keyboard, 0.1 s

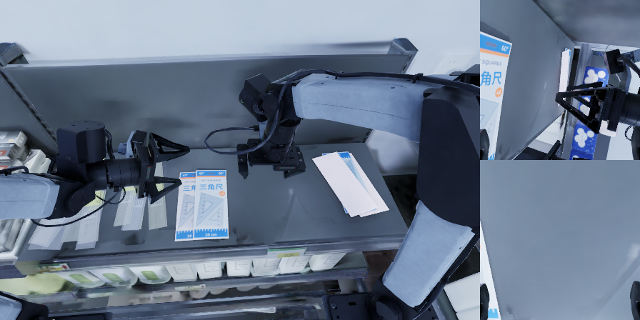R 72 505 359, -9 100 4, 99 8 8, 97. L -123 464 343, 85 34 39, 29 -94 20, 97. Camera 588, 2 79 62, 100 -2 0

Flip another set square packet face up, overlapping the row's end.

R> d27 r3 w6 i1 q1 l1 L> d11 f3 w2 e3 l3
